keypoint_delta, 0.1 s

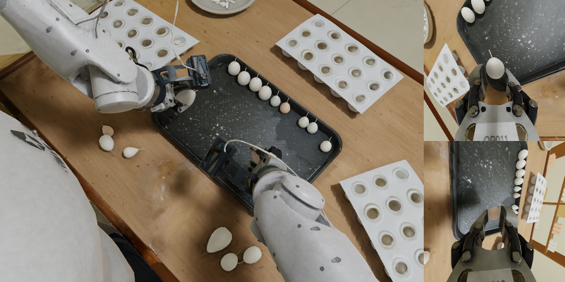R 94 753 358, -8 70 71, 50 -59 63, 23. L -69 779 523, 44 81 39, 23 32 -92, 37. Camera 859, 0 88 47, 100 0 0

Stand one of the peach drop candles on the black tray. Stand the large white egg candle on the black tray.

R510512517498487513499494503 L506510508513487514508491504
